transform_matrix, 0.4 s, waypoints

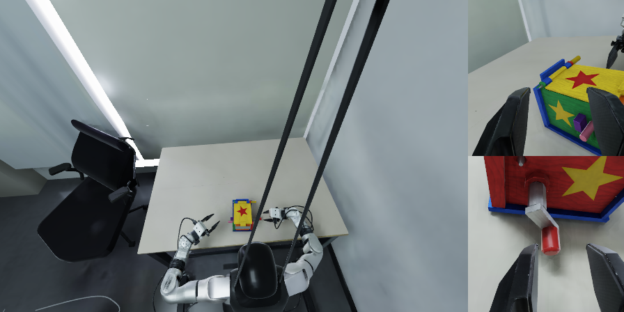R 330 -118 63, 22 81 -54, 97 -11 23, 30. L 291 152 190, 60 -80 0, -78 -59 -21, 39. Camera -77 75 1094, 65 -4 -76, -9 -100 -2
right matrix: -0.130 0.967 0.219 0.330 0.576 -0.106 0.811 -0.118 0.807 0.232 -0.543 0.063; gripper: 0.030
left matrix: -0.171 -0.782 0.599 0.291 -0.125 -0.586 -0.801 0.152 0.977 -0.212 0.002 0.190; gripper: 0.039

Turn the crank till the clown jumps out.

right matrix: -0.166 0.960 0.224 0.328 0.590 -0.085 0.803 -0.125 0.790 0.266 -0.552 0.053; gripper: 0.031
left matrix: -0.170 -0.783 0.599 0.291 -0.124 -0.586 -0.801 0.152 0.978 -0.210 0.003 0.191; gripper: 0.040
